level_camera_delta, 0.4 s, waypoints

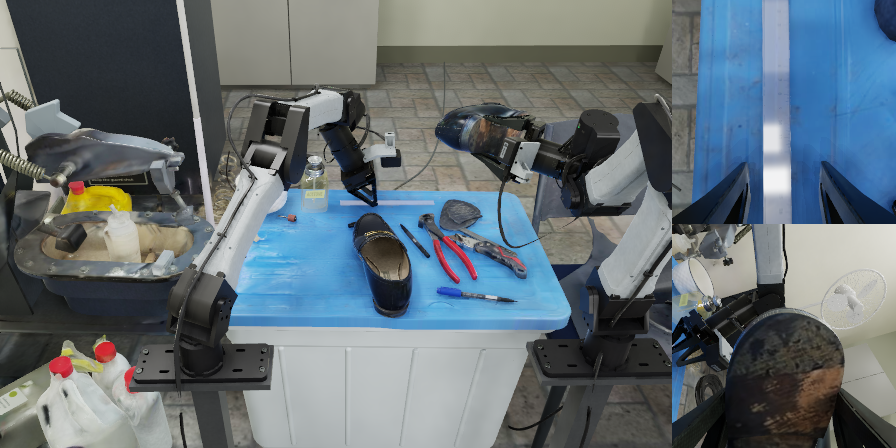R 265 460 929, -85 -9 51, 20 -96 18, 64. L 81 679 1085, 47 88 -3, 2 -4 -100, 45. Camera 702, 0 57 82, 100 0 0

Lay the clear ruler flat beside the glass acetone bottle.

R500500500500500500460 L477393464515464495501
